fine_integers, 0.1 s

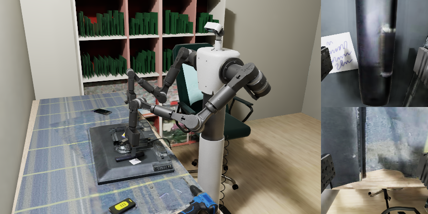R 487 -430 119, 2 1 -100, 0 -100 -1, 80. L 648 179 93, 11 2 -99, 10 -99 -1, 80. Camera 980 1619 903, -32 -88 -34, -94 34 0
48719,-42983,11945,-31329,51,-352,8000,64759,17895,9319,-31161,-1550,-1695,8000

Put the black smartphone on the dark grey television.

48714,-42970,11940,-31331,43,-350,8000,64770,17872,9624,-31229,-1623,-1669,8000
